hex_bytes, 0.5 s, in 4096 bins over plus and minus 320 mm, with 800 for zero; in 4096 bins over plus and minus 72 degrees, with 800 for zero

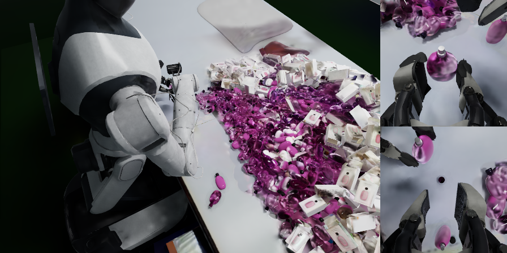R -59 810 791, -16 78 61, 97 0 25, 34. L -111 848 854, 92 25 -31, -32 1 -95, 37. Camera 919, 0 82 58, 100 0 0

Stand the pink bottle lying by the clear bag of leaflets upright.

81580D79E80686C7F9B4D7C38618548057F7808FFF
